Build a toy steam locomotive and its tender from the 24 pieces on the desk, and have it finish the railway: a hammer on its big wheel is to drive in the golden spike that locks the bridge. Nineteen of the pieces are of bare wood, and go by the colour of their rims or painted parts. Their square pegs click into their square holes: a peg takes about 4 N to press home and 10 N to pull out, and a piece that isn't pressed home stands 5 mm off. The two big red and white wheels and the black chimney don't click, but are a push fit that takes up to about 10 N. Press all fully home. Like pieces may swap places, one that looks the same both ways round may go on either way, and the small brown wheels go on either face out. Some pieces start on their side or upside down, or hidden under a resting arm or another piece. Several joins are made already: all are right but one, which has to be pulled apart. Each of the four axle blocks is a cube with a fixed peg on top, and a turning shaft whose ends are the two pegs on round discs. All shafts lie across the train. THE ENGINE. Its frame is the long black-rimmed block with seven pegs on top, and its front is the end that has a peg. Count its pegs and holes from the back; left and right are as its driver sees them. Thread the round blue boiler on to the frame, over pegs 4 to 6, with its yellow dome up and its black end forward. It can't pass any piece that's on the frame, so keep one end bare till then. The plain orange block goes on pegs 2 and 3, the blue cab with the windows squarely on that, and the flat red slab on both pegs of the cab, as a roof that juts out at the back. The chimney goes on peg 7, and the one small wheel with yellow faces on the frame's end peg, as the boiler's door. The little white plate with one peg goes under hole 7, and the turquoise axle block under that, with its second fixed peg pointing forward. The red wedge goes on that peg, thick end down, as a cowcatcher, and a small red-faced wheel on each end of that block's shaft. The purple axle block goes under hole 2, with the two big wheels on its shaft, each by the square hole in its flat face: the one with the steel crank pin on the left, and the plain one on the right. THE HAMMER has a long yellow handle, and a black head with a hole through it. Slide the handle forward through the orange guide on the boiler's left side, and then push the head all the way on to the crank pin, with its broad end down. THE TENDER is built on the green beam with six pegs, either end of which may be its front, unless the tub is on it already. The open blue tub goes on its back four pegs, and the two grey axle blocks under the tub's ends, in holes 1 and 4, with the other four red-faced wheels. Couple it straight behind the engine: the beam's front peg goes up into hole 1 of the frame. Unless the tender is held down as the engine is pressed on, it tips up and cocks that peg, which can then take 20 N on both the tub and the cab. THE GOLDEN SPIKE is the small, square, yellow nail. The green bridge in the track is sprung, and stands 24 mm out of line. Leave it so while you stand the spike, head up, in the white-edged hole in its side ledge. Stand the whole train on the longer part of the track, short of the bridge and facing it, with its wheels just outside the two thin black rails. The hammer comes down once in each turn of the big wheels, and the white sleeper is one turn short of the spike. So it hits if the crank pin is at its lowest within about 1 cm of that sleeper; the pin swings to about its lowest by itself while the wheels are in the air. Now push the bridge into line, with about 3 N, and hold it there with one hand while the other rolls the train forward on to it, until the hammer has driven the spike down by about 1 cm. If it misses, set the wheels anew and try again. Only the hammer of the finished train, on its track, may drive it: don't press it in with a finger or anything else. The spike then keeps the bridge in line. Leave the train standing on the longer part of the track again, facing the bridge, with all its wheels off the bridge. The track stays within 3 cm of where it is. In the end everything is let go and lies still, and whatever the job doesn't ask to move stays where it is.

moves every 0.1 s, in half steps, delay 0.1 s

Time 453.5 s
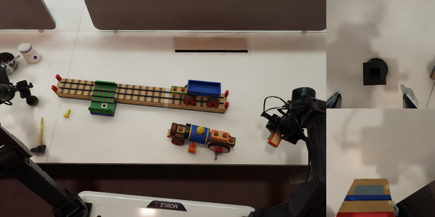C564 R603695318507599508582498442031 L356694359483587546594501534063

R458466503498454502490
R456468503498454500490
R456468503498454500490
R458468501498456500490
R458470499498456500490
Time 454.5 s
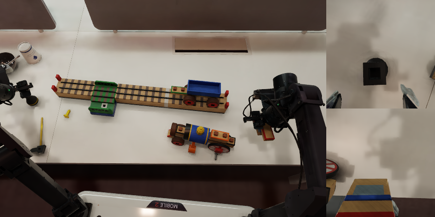C564 R584682321500600509600499509031 L356694359483587546594501534063

R457482493498456500490
R457482493498454502490
R457482491498454502490
R457484491498454502490
R457486491498456502490
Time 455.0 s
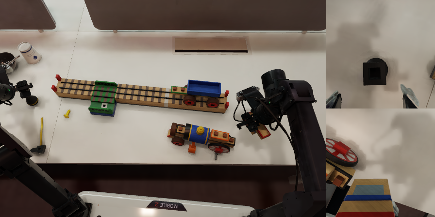C564 R574678320497600508591499542031 L356694359483587546594501534063

R457486489500456502490
R457486489500454502490
R457486487500454502490
R459488487500454502490
R459492485500456502490
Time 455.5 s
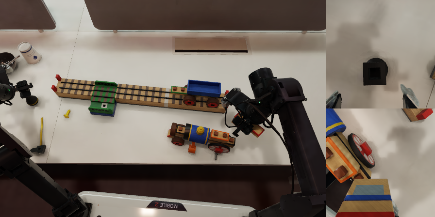C564 R564675319493600507568499573031 L356694359483587546594501534063

R459494487500456502490
R457496487500454502490
R459502485500454502490
R459508485500456502490
R465516487500462504490
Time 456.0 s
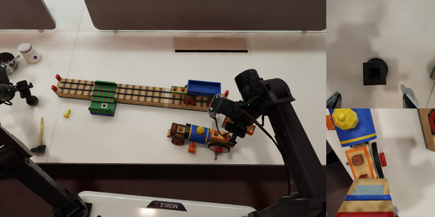C564 R556675317491599506542499591031 L356694359483587546594501534063

R471520490500470504490
R481516493500480502490
R488514497500488502490
R494514496500494502490
R496514496
